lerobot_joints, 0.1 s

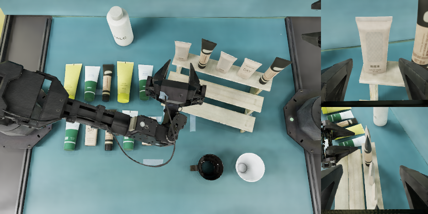R joints -24 -54 27 0 58 0, 90 -254 404, 33 80 -50, 92 -39 0, 62. L joints -12 34 -3 82 87 -121, 114 -32 176, 98 -16 -14, -16 -99 0, 52. Camera -173 -2 778, 27 3 -96, 2 -100 -3
{"right_j1.pos": -23.9, "right_j2.pos": -54.4, "right_j3.pos": 26.8, "right_j4.pos": 0.2, "right_j5.pos": 57.8, "right_j6.pos": 0.2, "right_grip.pos": 100, "left_j1.pos": -12.3, "left_j2.pos": 34.3, "left_j3.pos": -3.4, "left_j4.pos": 82.4, "left_j5.pos": 86.7, "left_j6.pos": -120.6, "left_grip.pos": 83}

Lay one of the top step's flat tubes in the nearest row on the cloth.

{"right_j1.pos": -23.9, "right_j2.pos": -54.4, "right_j3.pos": 26.8, "right_j4.pos": 0.2, "right_j5.pos": 57.8, "right_j6.pos": 0.2, "right_grip.pos": 100, "left_j1.pos": -12.3, "left_j2.pos": 34.0, "left_j3.pos": -3.3, "left_j4.pos": 82.4, "left_j5.pos": 86.7, "left_j6.pos": -121.0, "left_grip.pos": 83}
